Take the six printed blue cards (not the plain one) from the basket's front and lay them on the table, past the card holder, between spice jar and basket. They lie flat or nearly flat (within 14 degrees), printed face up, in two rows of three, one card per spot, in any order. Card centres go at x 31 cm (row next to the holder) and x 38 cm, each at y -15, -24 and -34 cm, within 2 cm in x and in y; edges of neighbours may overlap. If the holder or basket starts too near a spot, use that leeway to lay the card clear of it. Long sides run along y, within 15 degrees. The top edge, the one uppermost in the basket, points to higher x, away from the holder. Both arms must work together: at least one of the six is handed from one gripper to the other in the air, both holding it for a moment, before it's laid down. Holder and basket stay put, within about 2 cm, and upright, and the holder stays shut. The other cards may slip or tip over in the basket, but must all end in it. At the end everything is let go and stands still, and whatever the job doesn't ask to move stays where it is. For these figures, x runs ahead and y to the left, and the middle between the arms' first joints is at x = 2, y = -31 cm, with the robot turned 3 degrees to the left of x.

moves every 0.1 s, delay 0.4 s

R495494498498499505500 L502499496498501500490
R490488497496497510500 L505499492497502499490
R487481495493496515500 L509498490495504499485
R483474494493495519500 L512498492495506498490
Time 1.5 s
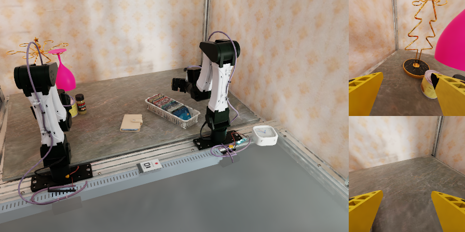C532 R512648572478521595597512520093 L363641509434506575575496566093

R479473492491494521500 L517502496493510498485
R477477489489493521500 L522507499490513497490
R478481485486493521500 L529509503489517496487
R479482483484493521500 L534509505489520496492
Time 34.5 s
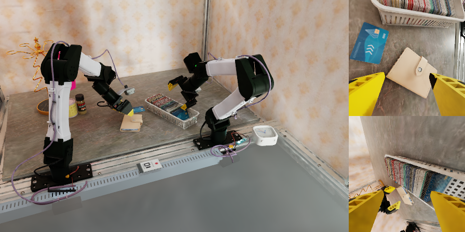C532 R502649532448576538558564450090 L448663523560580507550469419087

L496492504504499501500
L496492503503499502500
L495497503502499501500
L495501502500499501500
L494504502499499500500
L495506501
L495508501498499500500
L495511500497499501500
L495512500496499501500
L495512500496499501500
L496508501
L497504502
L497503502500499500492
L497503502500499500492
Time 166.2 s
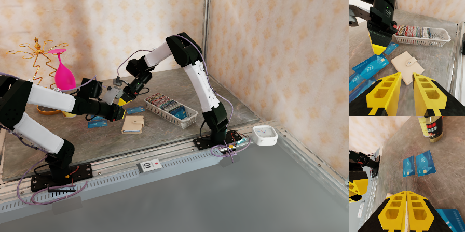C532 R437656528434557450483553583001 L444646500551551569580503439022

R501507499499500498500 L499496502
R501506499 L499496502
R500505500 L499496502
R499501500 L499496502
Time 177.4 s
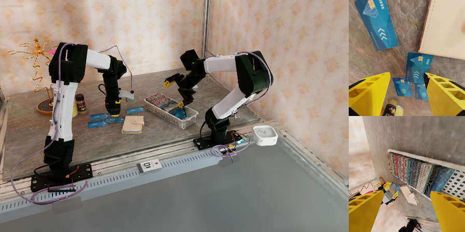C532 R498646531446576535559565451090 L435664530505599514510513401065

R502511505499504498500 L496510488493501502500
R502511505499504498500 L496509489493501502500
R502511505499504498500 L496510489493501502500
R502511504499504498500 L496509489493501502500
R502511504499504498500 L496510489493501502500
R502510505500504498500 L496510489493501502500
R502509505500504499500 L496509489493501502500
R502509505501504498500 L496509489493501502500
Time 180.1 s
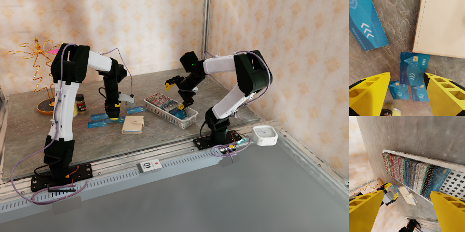C532 R499649531447578534559562449090 L434668528503600507508507401065

R500501507503502500500
R500501507503502500500
R500501508503502499500
R500501508503503499500 L499503498499500500507
R500501508503503500500 L498506495498500501507
R500500508503503500500 L499508495497500501500
R500500508503502500500 L499509496497500501500
R500500508503502500500 L499509498
R500500507503502500500 L499511498497500501500
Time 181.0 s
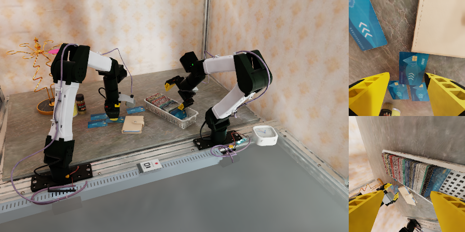C532 R499649531447578533559562448090 L434668527503600506508506401070

R500500507503502500500 L499512499497500501495
R500500507503502500500 L500511500497500501495
R500500507503502500500 L500509500498500501492
R500500507503502500500 L500507501498500500495
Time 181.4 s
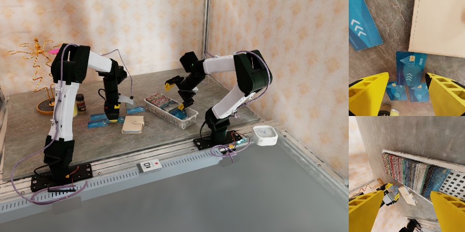C532 R499649531447578533559562448090 L433669526502600505508505400072

R500500507503502500500 L500506501499500500493
R500501506503502499500 L500506501499500500495
R500502505502502499500 L501506501
R500502503 L501506501
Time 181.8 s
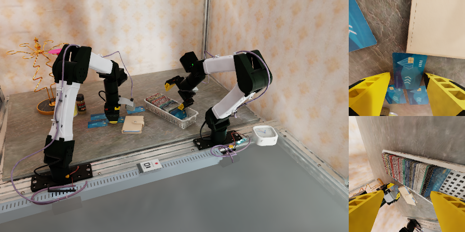C532 R499649531447578533559562448090 L433672525501600503508502400065

R501502502 L501506501
R501502501 L501506501
R501502501 L501506501
R500502501 L501506501
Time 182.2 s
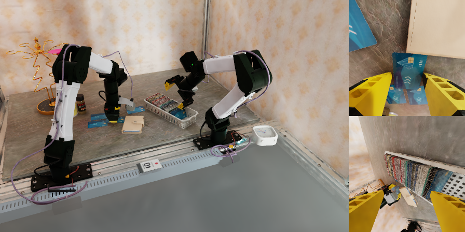C532 R499648532447577536558563449090 L433672525501600503508502400060

L501506501
L501505501
R501502500 L500505501
L500505501499500500493
L501505501499500500493
L501505501
L501505501
L500505501
L501505501
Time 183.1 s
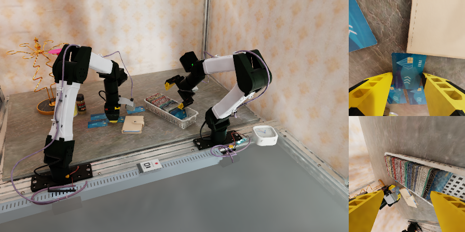C532 R499649532448577536558563449090 L433672526501600503508502400056

L501505501
L501505500
L501505500
L501505501
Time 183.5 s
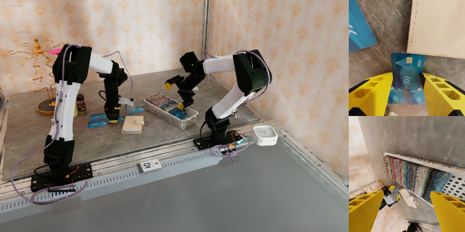C532 R499649533448577536558563448090 L433672526501600502508502400054

L500505501
L500505501499500500494
L501505501499500500494
L501505500499500500495
L501505500499500500505
L501505500
L501501502501500500500
L501496503502500499500
L501494504
L501492504503500499500
L502492504503500499500
L502492504503500499500
L501494503
L501497503502500499500
L501497503
L501497503
L501497503
L501497503
L501497503
L501497503
L502497502
L502497502
L501497502
L501497502
L501497502
L502497502
L501497502
L501495502
L500492502
L502492501502498499500
L504492501502496499500
L505492500502495499500
L504493501502494499500
L504492501502494499500
L504492501502495499500
L503495500501497499500
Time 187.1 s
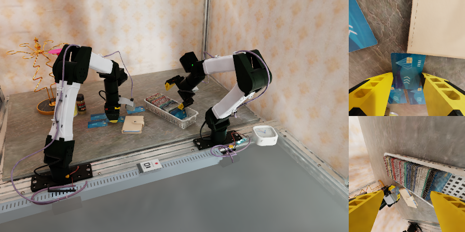C532 R499649532448577536558563448090 L433672526501600502508502400054

L502498500
L502498500
L503498500
L503498500
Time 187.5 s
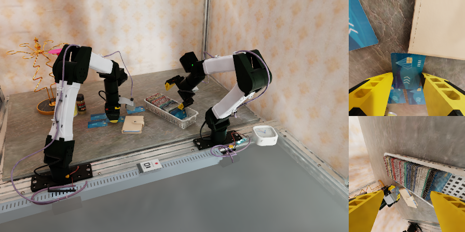C532 R499649532448577536558563448090 L433672526501600502510502401054

L503497500
L502497500
L503498500
L503498500
L502497500
L502497500
L503497500
L502498500
L502498500
L503497500
L504495500501500500500
L505492500502501499500
L505492500
L506492500
L506492500
L506492500
L505494500
L504495500
L502497500501500500500
L500499500
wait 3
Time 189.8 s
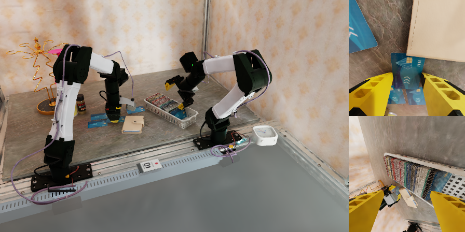C532 R499649532448577536558563448090 L434672525501600502509502400054

hold
L500499500500500500514
L500500500500500500507
L500500499500500500511
L499500498499500500505
L499500499499500500505
L499500497
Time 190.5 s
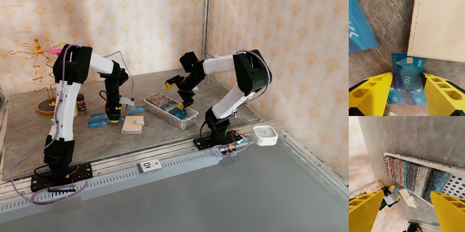C532 R499649532448577536558563448090 L434672526501600503509503400060

L499500497
L499500497
L500495498500500500500
L500491498501500499500
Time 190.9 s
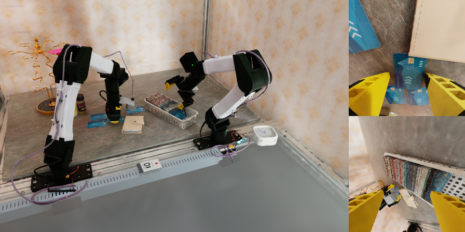C532 R499649532448577536558563448090 L434671526501600504509504401067

L500477497
L501463495
L504455495502497496500
L508449496503495492500
L513453496503491485492
L517458494501486480492
L520464493500484478490
L521468492499482477494
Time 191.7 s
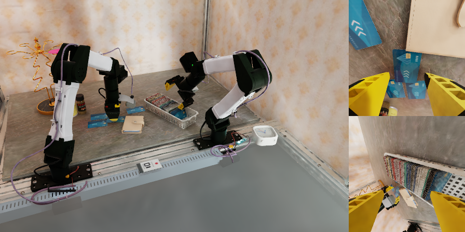C532 R499649532448577536558563448090 L434666525502600504510504401068

L523470493500482476491
L527471496501482475494
L532469502504483473491
L537467507506483472494
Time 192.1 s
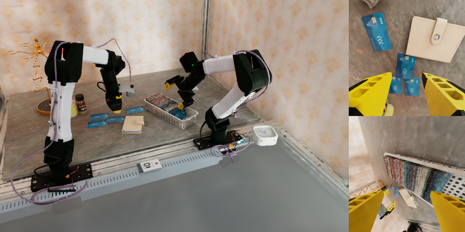C532 R499649532448577536558563448090 L439656524516598508518505402057

L541466506506484472492
L544466505505484472494
L546466503505485472491
L546466504504485472494
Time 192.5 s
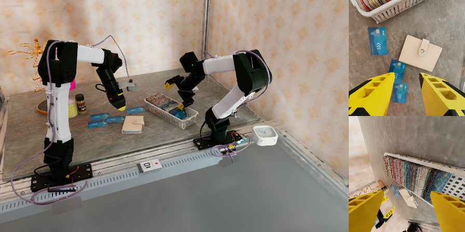C532 R499649532448577536558563448090 L444651520533594510533498406047

L545466506504484472492
L545466508505484471494
L545467509505484471493
L545465511506484471500
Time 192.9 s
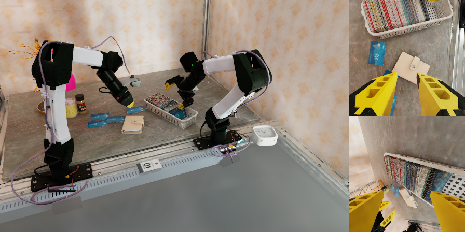C532 R499649532448577536558563448090 L453647518549585518546492411037

L545464515507483470500
L544463516507483470500
L541465519508482470500
L539466523509481471500
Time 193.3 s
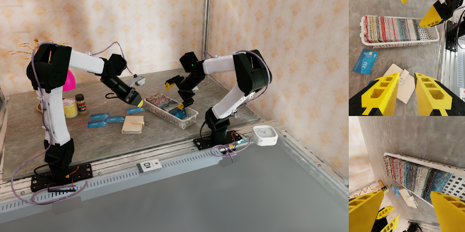C532 R499649532448577536558563448090 L464646515561575526556482419028

L540470529509482476500
L542476534508484480500
L538487535507488486500
L533493534507491489500
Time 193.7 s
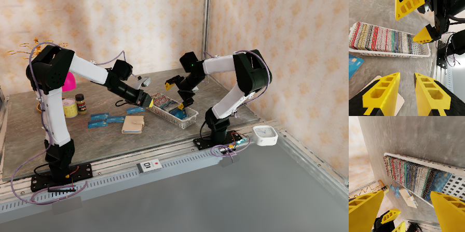C532 R499649532448577536558563448090 L475646514571561535562469428027

L528489531508493491500
L526487528509494491500
L522486524509495492500
L520487521508496492500
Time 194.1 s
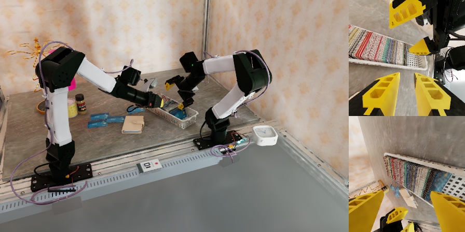C532 R499649532448577536558563448090 L485649517573554542565462434027

R500509499497500498500 L518486520508496493500
R500519498493500495500 L518486519508496492500
R501527497490500493500 L515485517507497493500
R501529497489500493500 L511485515506498494500
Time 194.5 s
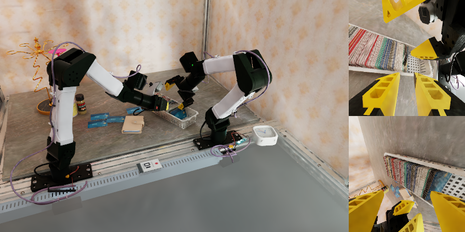C532 R499649532448577536558563448090 L490654520573553544566462436027

R502521498492501495500 L508484515506498495500
R502516498494501496500 L508482515506498494500
R502515498494501496500 L508483515506498495500
R502517497494500496500 L508483515506498495500
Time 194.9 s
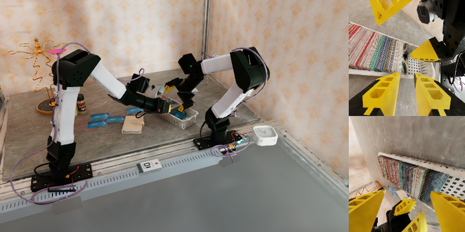C532 R499653532451582531561557445090 L492656520573552544566462436027

R502515497494500496500 L508483516506497495500
R502514497495500496500 L508482515506497495500
R502514497495500496500 L508483515506498495500
R502514497495500496500 L508483515506498495500
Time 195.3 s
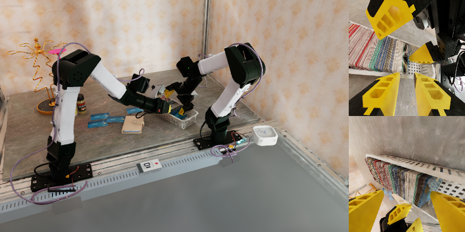C532 R499658531455585527563552442090 L492656520573552544566462436027

R502510498496500497500 L508482515506498494500
R502507498497500498500 L508482515506497495500
R501504499 L508483515506497495500
R501504499 L508482515506498495500
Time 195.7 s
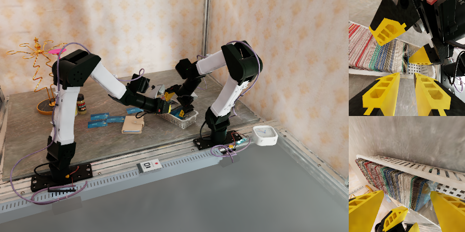C532 R500661531457587523564548440090 L492656520573552544566462436027

R502504499 L508483515506498494500
R502504499 L508483515506498495500
R502504499 L508482515506498495500
R502504499 L508483515506497495500
R502505499 L508482515506497495500
R502504499 L508483515506498495500
R501503499 L508483515506498494500
R501502500 L508482515506498494500
R501502500 L508483515506498495500
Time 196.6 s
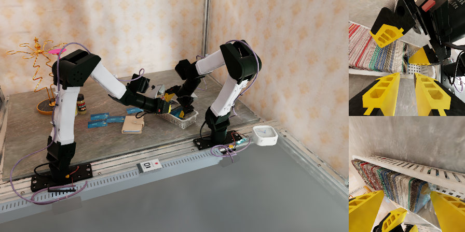C532 R500662531458588522565546439090 L492656520573552544566462436027

R501502499 L508483515506497495500
R501502500 L508483515506497495500
R501502500 L508482515506498495500
R501502500 L508483515506498494500
R501502500 L508482515506498494500
R501502500 L508482515506498495500
R500500500500500500500 L500500500500500500500
R500500500
hold
L501496502
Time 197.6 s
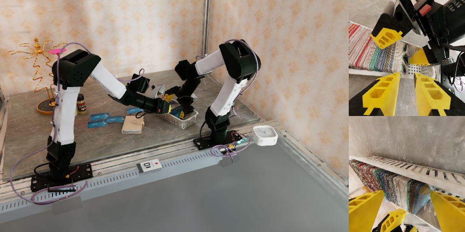C532 R500663530458588521565545439090 L492656520573552544566462436027

L503494504
L503494504
L503494504
L503493504
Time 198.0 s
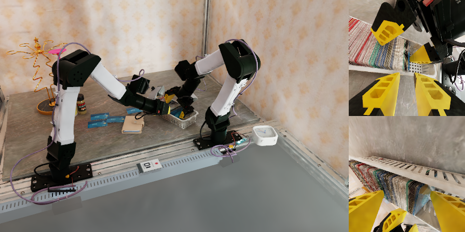C532 R500663530459589521565545439090 L491658519572554543567462436027

L503493504
L503494504
L503494504
L503494504
L503494504
L503494504
L503494504
L503494504
L503494504
L503494504
L503494503
L502494503
L502495503
L502496503
L502496502
L506483510505499496500
L511471518509498493500
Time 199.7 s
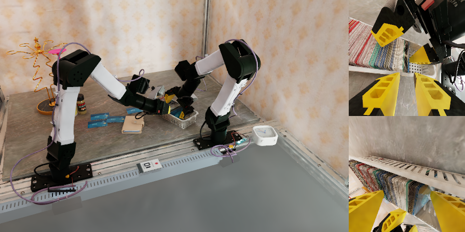C532 R500663530458588521565545439090 L491658519572554543567462436027

L512468521509497492500
L511473520508497493500
L506487514505497496500
L503498510502497498500
L501503507
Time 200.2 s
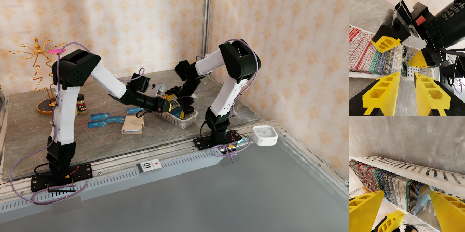C532 R500663530458588521565545439090 L493653522574549546565462435027

L500503506
L499503504499498500500
L498504502
L497507501498498501500
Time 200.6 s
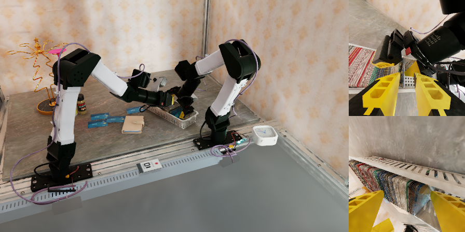C532 R500663530458588521565545439090 L496648525576543548564463433027

L497508500498499502500
L497508500498498502500
L497508500498498502500
L497508500498498502500
L497508500498498502500
L497508500498499502500
L497508500498499502500
L497508500498499502500
L497508500498499502500
L497508500498499502500
L497508500498499502500
L497508500498499502500
L497507500
L497506500
L498504500
L498503500
L498503500
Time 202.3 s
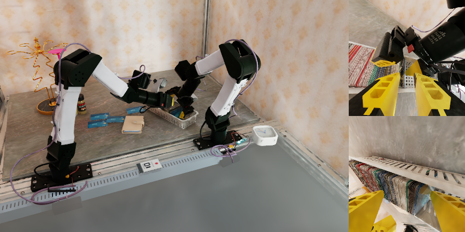C532 R500663530458588521565545439090 L496650525576544548564462433027

L498503500
L498503499
L498503499
L499502499
L499502499
L498502500
L498502500
L499502500
L499502499
L499502499
L499502500
L499502500
L499502500
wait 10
